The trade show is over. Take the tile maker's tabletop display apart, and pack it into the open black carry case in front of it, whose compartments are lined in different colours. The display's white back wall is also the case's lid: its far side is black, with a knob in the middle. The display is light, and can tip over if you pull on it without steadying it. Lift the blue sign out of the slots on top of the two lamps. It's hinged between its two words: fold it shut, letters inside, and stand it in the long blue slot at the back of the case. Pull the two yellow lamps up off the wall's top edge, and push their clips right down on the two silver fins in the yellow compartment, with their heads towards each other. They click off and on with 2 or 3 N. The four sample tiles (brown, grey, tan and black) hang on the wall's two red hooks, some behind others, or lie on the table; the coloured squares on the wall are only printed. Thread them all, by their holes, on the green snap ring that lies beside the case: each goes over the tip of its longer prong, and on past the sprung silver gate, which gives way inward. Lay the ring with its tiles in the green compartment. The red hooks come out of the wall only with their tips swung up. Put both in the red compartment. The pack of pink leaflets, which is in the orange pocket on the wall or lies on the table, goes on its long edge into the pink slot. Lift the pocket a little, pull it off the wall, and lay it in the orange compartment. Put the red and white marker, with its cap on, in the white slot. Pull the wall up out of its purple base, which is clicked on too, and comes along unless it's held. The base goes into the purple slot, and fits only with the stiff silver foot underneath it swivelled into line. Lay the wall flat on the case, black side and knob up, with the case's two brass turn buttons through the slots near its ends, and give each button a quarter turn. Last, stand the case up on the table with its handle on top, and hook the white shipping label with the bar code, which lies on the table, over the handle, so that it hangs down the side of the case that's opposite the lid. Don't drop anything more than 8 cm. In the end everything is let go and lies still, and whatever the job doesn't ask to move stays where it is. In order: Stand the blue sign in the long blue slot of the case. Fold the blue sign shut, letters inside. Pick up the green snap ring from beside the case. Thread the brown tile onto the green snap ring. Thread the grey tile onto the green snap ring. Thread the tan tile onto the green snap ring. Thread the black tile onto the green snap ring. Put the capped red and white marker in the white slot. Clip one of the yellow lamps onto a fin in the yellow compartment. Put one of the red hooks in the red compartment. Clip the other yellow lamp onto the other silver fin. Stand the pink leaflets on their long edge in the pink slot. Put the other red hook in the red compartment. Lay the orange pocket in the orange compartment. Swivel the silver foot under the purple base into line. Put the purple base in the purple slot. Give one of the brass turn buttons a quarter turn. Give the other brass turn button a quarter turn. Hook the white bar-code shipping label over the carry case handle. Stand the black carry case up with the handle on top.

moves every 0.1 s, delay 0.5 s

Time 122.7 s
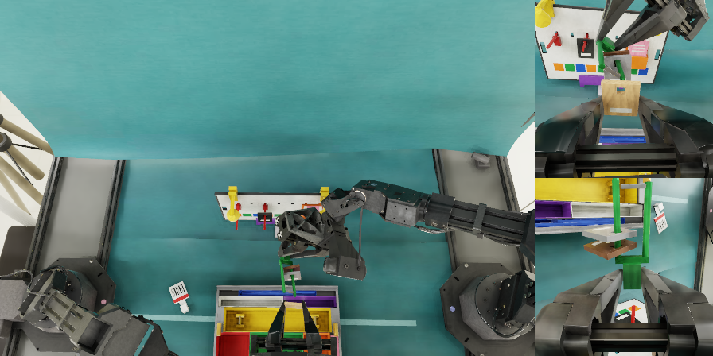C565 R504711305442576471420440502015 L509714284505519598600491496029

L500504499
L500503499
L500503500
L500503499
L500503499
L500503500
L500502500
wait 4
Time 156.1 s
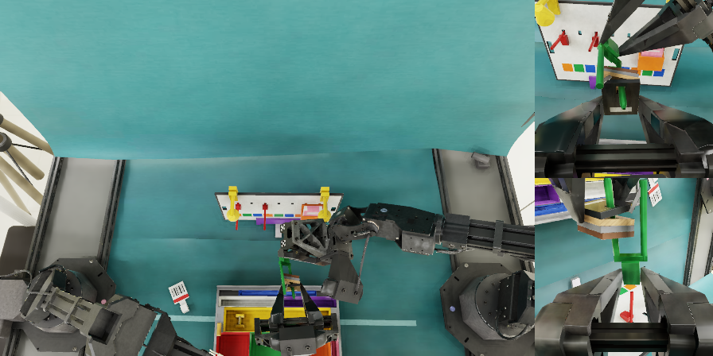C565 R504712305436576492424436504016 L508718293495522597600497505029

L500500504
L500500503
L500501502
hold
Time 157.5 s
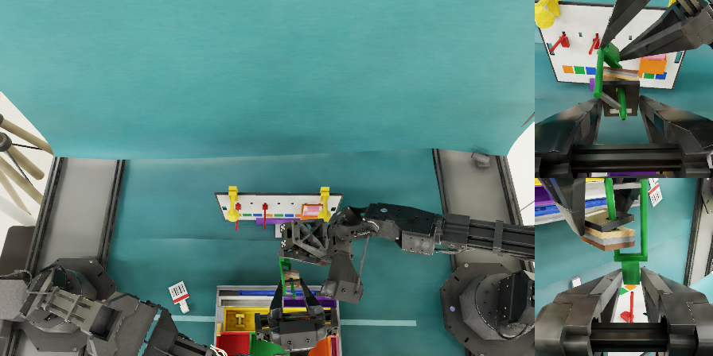C565 R504712305436576492423436504016 L508718295494522597600497507046

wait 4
L502499490
L503499481
L504499474
L504504472
L503505474
L502507483
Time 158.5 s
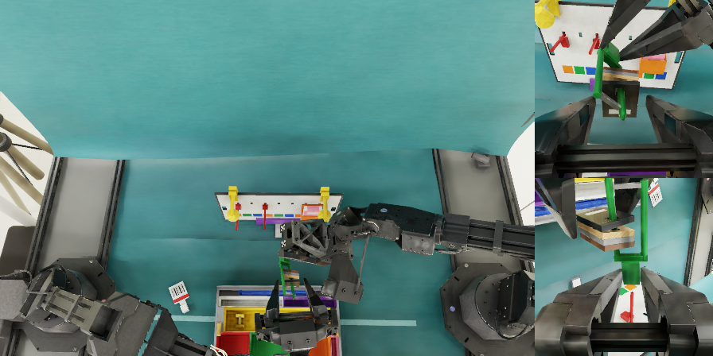C565 R504712305436576492423436504016 L508717295494522597600496507048

L502507487
L502506487
L502506487
L502506485
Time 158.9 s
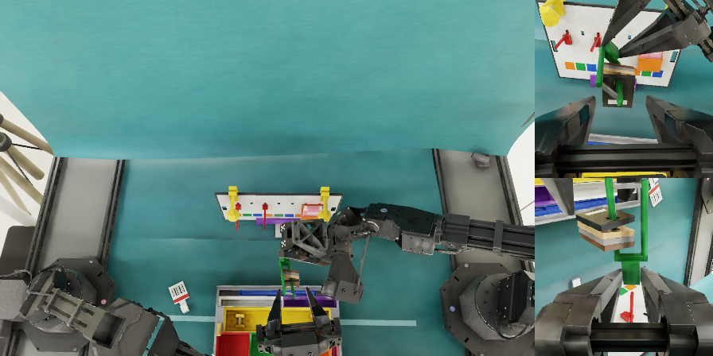C565 R504712305436576492423436504016 L509715288494523597600495508048

L502507485
L502506485
L501507488
L501507492
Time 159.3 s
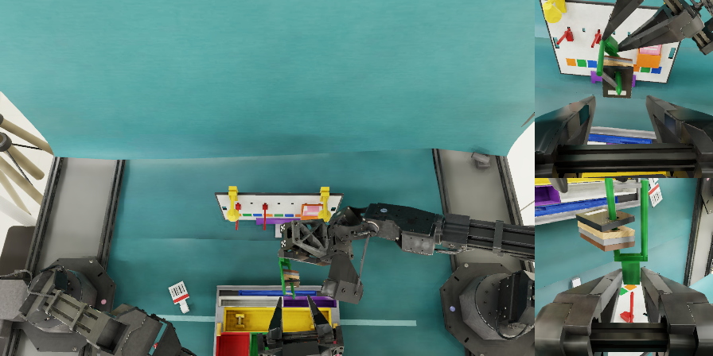C565 R504712305436576492423436504016 L510715285493523597600495508048

L501507494
L501507495
L501507495
L501507495
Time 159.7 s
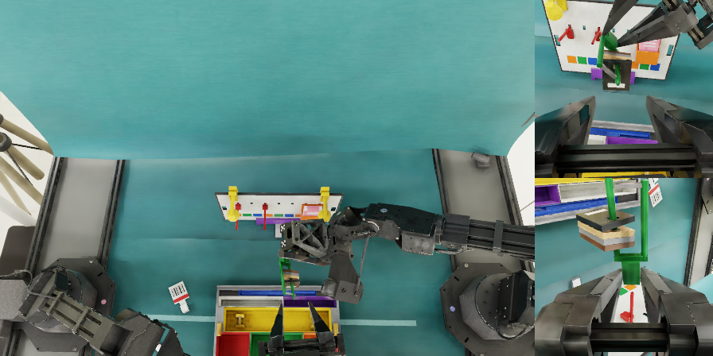C565 R504712305436576492423436504016 L510715282494523597600495508048

L500505495
L500503497
L500502498
hold
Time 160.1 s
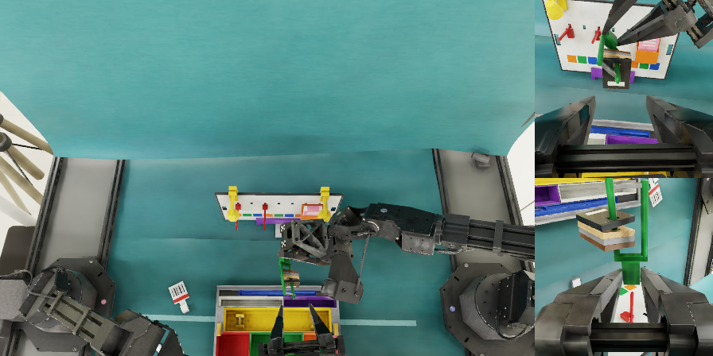C565 R504712305436576492423436504016 L510715282494522597600495508048

hold
hold
L493489497496504505500
L485478494491509510500
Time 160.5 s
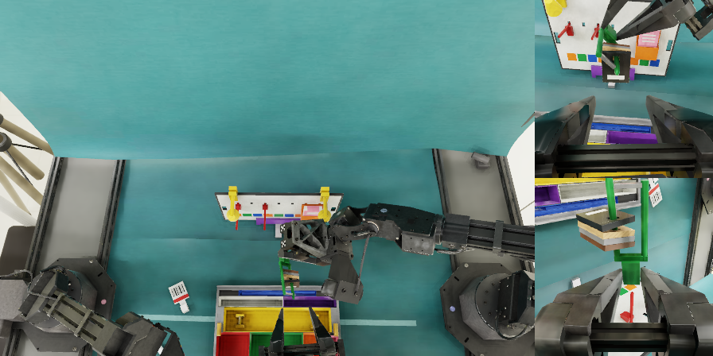C565 R504712305436576492423436504016 L510716281494522597600496507048

L477467493487512512500
L472462493485513511500
R500501495499506496490 L467468497485513512500
R500504489498513491490 L463474500486512512500
R499501490500509493490 L473483502490508508500
R497500490502508493490 L471488502491508507500
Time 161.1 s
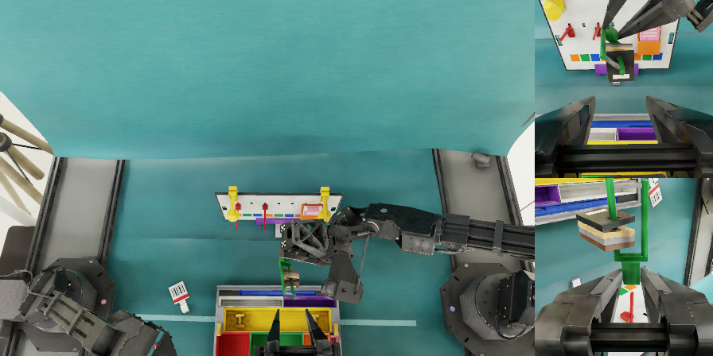C565 R504712305436576492423436504016 L507712279499529596600508498048

R498502492501511492490 L466490503490510509500
R497501493501509494490 L470490502491508507500
R497501491501509493490 L467493503491508507500
R497501492501511492490 L463497504491509508500
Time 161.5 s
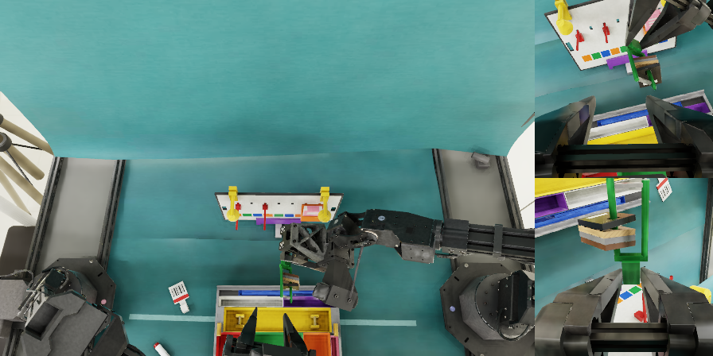C565 R505713301441581496420442515015 L496703277508544589596520482048

R497501492501510493490 L465497504491509507500
R497501491501509493490 L463501505491509507500
R498501491501511492490 L460505506491510508500
R498501492500511492490 L463505506491510508500
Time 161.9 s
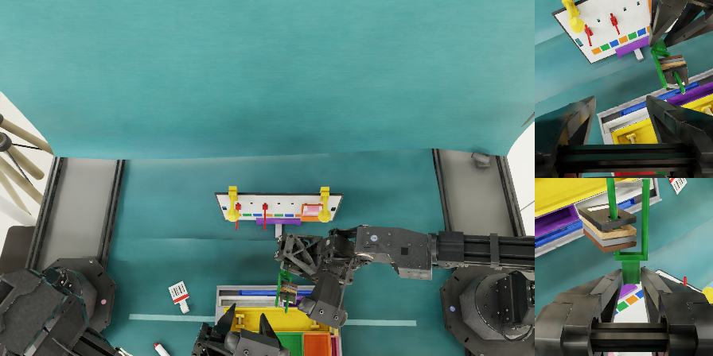C565 R505714298449586504418450527015 L486700278512554583591527470048

R497501490500512491490 L468507506490511508500
R497502488500515490490 L472508507488513509500
R498502487500516489490 L476509508487515509500
R498502485500516488490 L479510509487516508500
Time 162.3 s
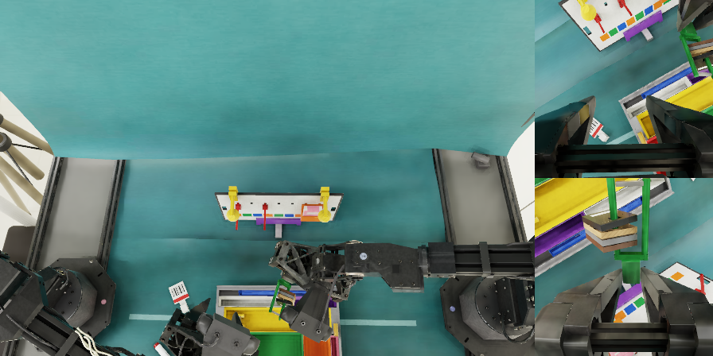C565 R506715295459591510418459540015 L473699279516564575584531456048

R498501486500517488490 L481511508487516507500
R498502486500517488490 L481511506487516506500
R499502486500517489490 L481511504487517504500
R499501486499517489490 L481512502487517502500
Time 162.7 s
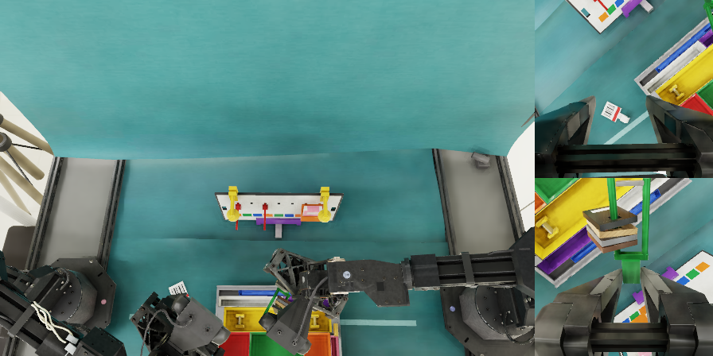C565 R506717290474595514423470556015 L463700280522575562571532437048

R499500485499516489490 L482512500488518500500
R499501485499517488490 L483511498489518499500
R499501485499517488490 L483511497490518497500
R499501484499517488490 L484511496491518496500
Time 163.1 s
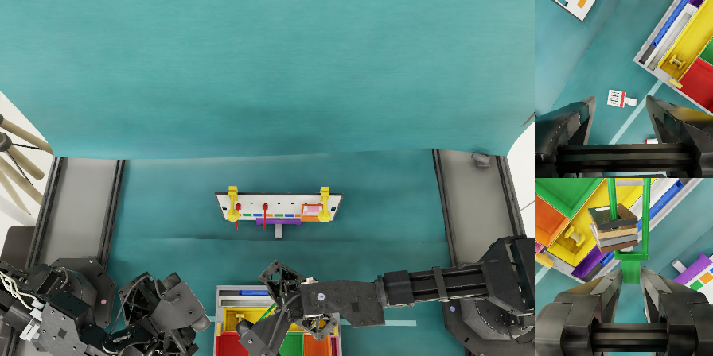C565 R506719284493598517434482573015 L457701282529585545552525418048

R499500484498517489490 L485511495491518494500
R499500485498516489490 L486510494492517493500
R500500485498517489490 L488509493493517491500
R500500484499517489490 L489509493494517490500
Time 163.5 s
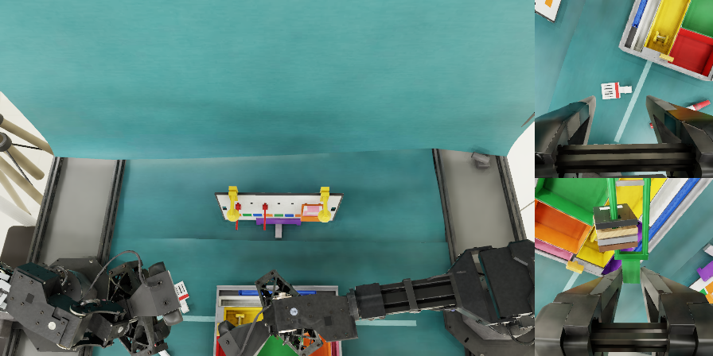C565 R506720279512598515451492587015 L450703281540588525530513406048

R500499484498517489490 L493509495495510494500
R500499483498516488490 L498508498497502499500
R500499483498516489490 L501508498
R500499484498516489490 L502508498
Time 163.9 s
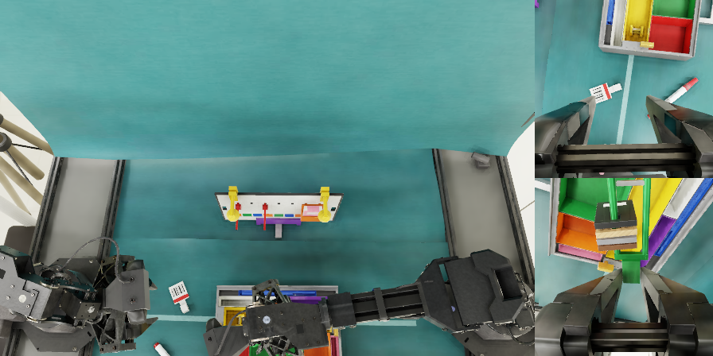C565 R506722273529595509471500596015 L445703280553584507507504400048

R499497491498510493490 L502508498
R499500496498505497490 L502508498
R499502499499503499490 L501507499
R499504501499503499490 L500504499
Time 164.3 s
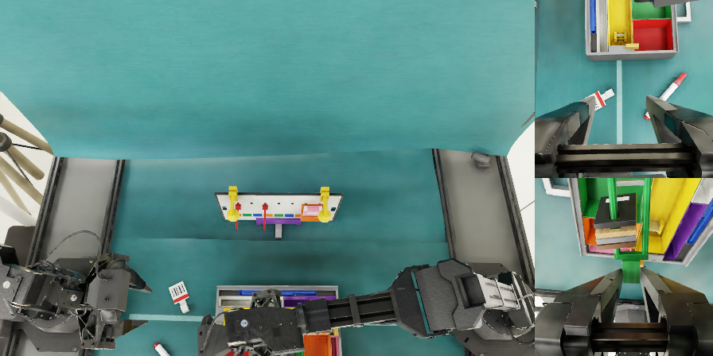C565 R507724267544590500494504600015 L442703279560580500498501400048

R499504501500503499490 L500502500
R499505502500503499490
R499505502500503499490
R499504502
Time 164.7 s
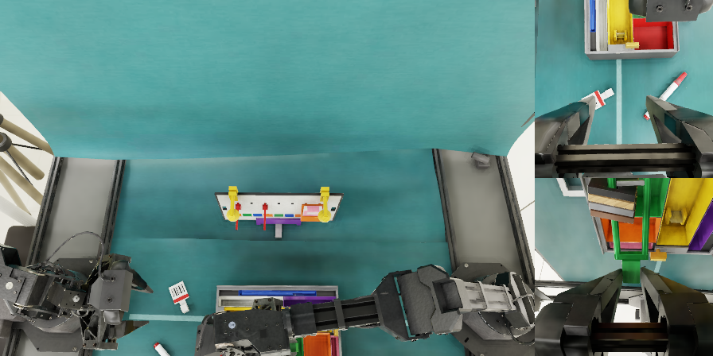C565 R507725263550586494504505600015 L443705279558581499498501400048

R500502503
R500499504
R500498505
R500497505
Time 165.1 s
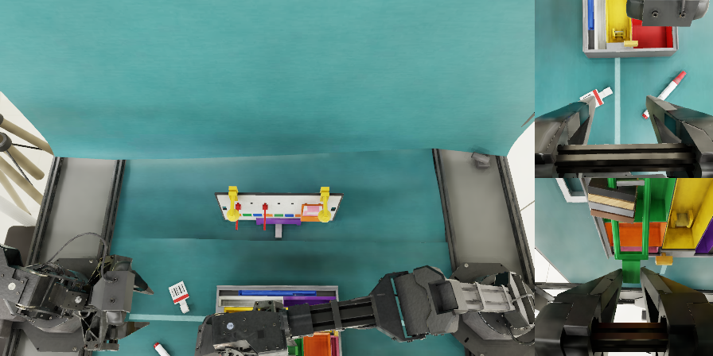C565 R507728262552585492508505600015 L443705278558582499498500400048

R500497505
R500497505
R500497505
R500497504
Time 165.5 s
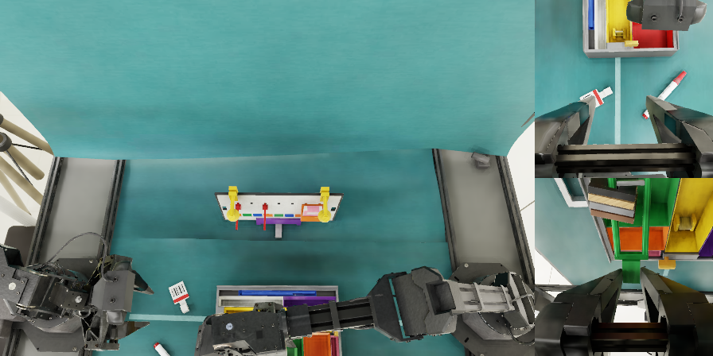C565 R507729262552585491509505600015 L443705279558582499498500400048

R500498502
R501498501
R500498500
R500497500
R500497500
R500497499
R499498499
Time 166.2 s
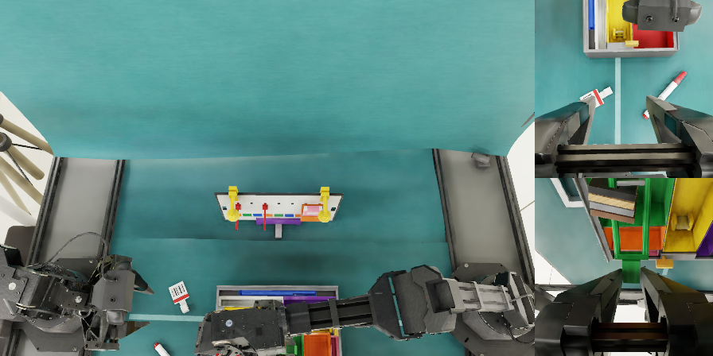C565 R507729262552585491509505599015 L443705279558582499498500400048

R500498500
R500498500
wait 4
R498512499499500500490
R496523499498499500490
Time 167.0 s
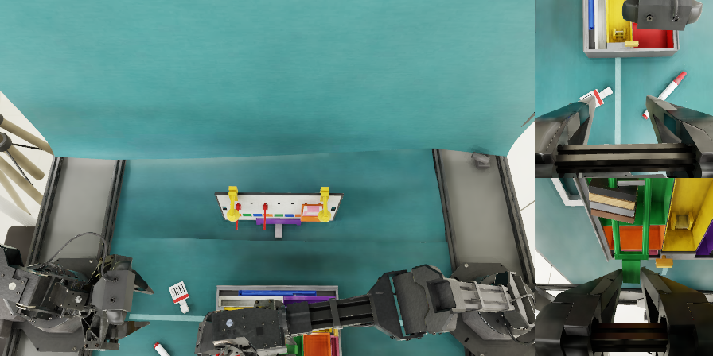C565 R507729263552585491509505599015 L443705279558582499498500400048

R497530500498499501490
R499535501499500501490
R501534501500500503490
R501529501500500506490
R501521501500501511490
R501513500500500515490
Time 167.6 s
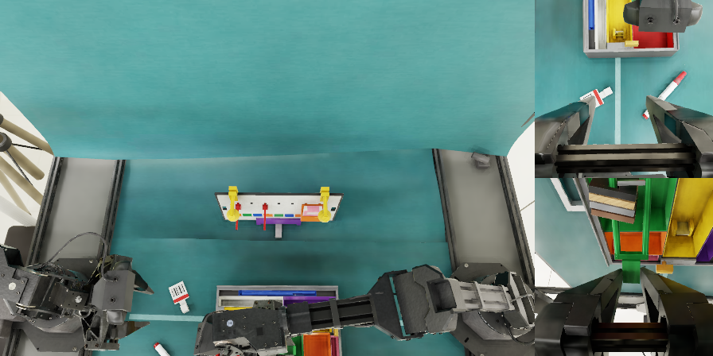C565 R506732262550586490507507599015 L443705279558582499498500400048

R501511500500500516490
R502512499500500516490
R502512498500500516490
R502512497500499516490
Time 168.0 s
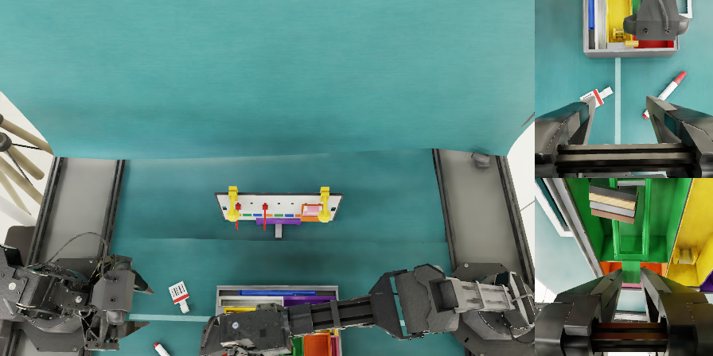C565 R506742262544589490507508599015 L443705279558582499498500400048

R501509497500499510490
R501509496500499509490
R501510497501499510490
R501509496501499510490
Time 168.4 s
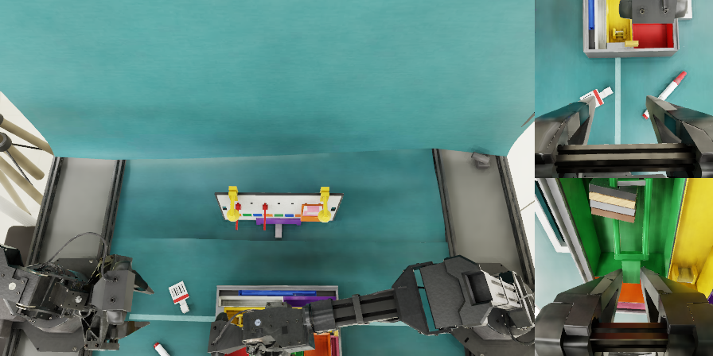C565 R507746263525596489507510599015 L443705279558582499498500400048

R501509496500499510490
R502510496500499511490
R502510497500499510490
R501507496500499506490
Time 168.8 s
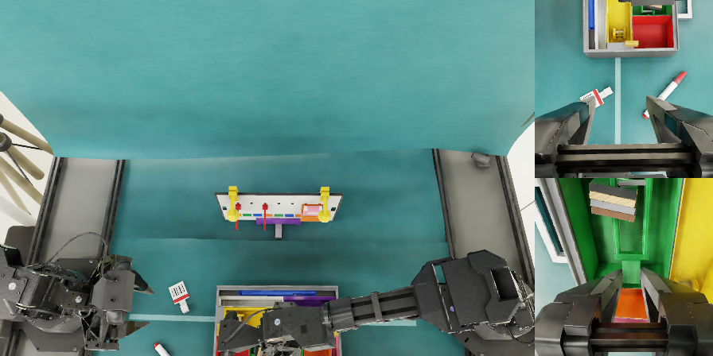C565 R507748264512599489506510599015 L443705279558582499498500400048

R501505496
R501505496
R500504497
R500504497
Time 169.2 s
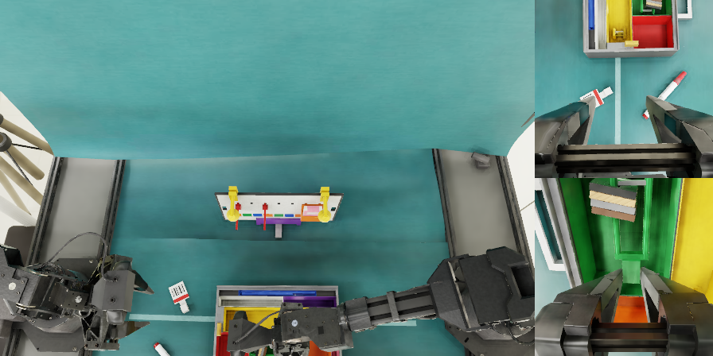C565 R508750264499599489504511599015 L443705279558582499498500400048

R501504497
R501504498
R501504499
R501504500
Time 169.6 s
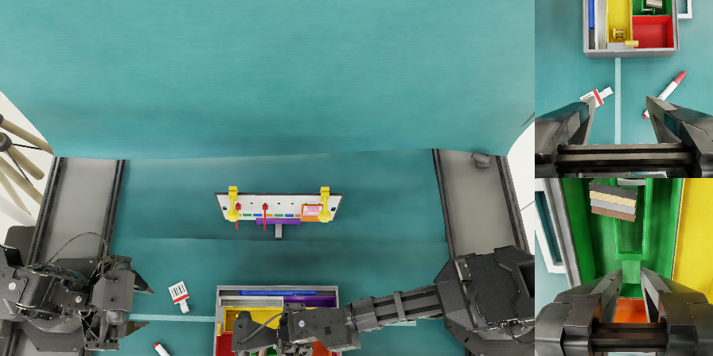C565 R508750263496599489504511599015 L443705279558582499498500400048

R501503501
R501503500
R501503500
R500502500
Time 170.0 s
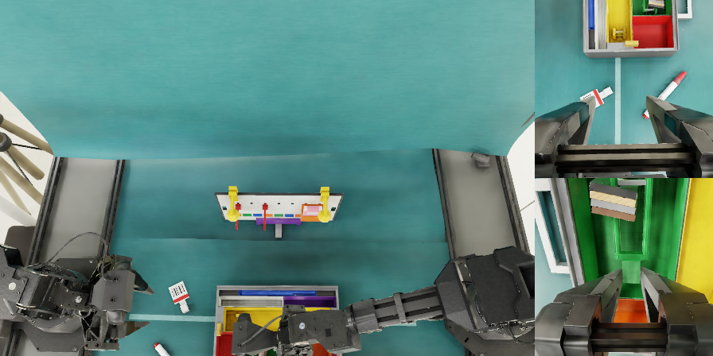C565 R507750263496599489503511599015 L443705279558582499498500400048

hold
hold
hold
hold
R500500500500500500514 L498511495502506504488
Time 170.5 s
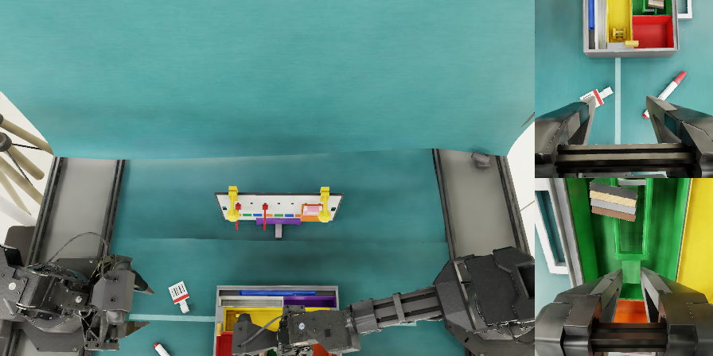C565 R508751263497599489503511599015 L443705279558582499498500400048

R499499500500500500510 L497521491503512509488
R499499500500500500508 L496528487504515512493
L495529487504515513500
R500488501 L494530486504515513500
